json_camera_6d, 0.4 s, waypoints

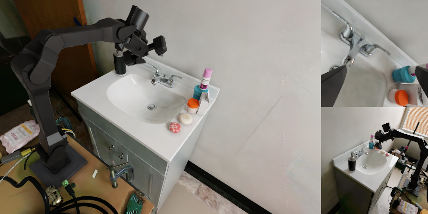R -34 -213 726, 45 9 89, 88 -21 -42, 86. Camera 574, 9 -72 -69
{"arm": {"position": [-0.034, -0.213, 0.726], "rotation": [-0.147, -0.974, 0.175, 0.883, -0.208, -0.420], "gripper": 0.086}}

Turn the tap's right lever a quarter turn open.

{"arm": {"position": [0.039, -0.191, 0.809], "rotation": [-0.515, -0.767, 0.383, 0.707, -0.632, -0.317], "gripper": 0.086}}
